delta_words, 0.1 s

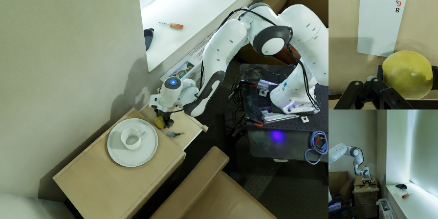R -12 1085 473, -14 99 -10, 59 0 -81, 70. Camera 1266, 0 89 45, 100 0 0

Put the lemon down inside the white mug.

R right 1 up 41 away 1 tipaway 0 close 40
